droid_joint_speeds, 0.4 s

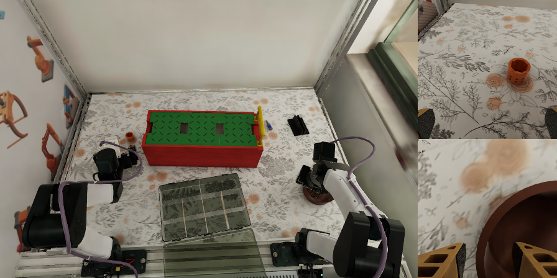R joints -13 71 37 -39 6 16, 230 -377 46, 26 -17 -95, -50 -87 2, 39. L joints 1 90 23 41 -11 -2, 386 339 65, 88 19 -43, 20 -98 -2, 93. Camera -102 16 879, 54 -3 -84, -5 -100 1

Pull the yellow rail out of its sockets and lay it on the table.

[-0.01, -0.05, 0.13, -0.18, -0.01, -0.01, 0.57, 0.00, 0.00, 0.00, 0.00, 0.00, 0.00, 0.00]
